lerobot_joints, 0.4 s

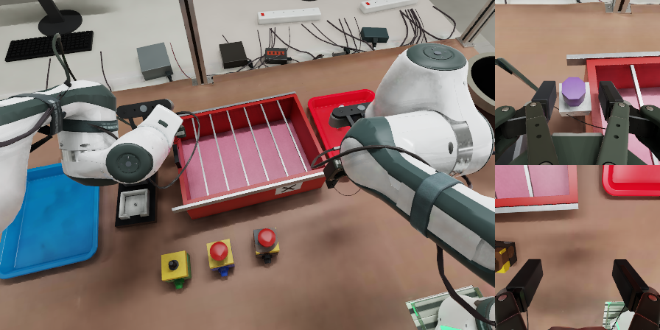R joints -42 -41 69 -144 43 118 -1, 366 -307 193, 0 0 -100, -1 -100 0, 82. L joints -54 32 25 -107 68 168 -101, 652 131 153, 72 -2 -70, -2 -100 1, 50. Camera 143 -7 790, 47 -10 -88, -22 -98 -1
{"right_j1.pos": -41.6, "right_j2.pos": -41.4, "right_j3.pos": 69.5, "right_j4.pos": -143.6, "right_j5.pos": 43.4, "right_j6.pos": 117.8, "right_j7.pos": -0.8, "right_grip.pos": 99, "left_j1.pos": -53.5, "left_j2.pos": 32.1, "left_j3.pos": 24.9, "left_j4.pos": -107.2, "left_j5.pos": 68.0, "left_j6.pos": 167.9, "left_j7.pos": -100.8, "left_grip.pos": 61}

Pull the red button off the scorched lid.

{"right_j1.pos": -41.6, "right_j2.pos": -41.4, "right_j3.pos": 69.5, "right_j4.pos": -143.6, "right_j5.pos": 43.3, "right_j6.pos": 117.8, "right_j7.pos": -0.8, "right_grip.pos": 100, "left_j1.pos": -57.4, "left_j2.pos": 21.9, "left_j3.pos": 24.4, "left_j4.pos": -114.7, "left_j5.pos": 69.0, "left_j6.pos": 162.3, "left_j7.pos": -99.9, "left_grip.pos": 61}
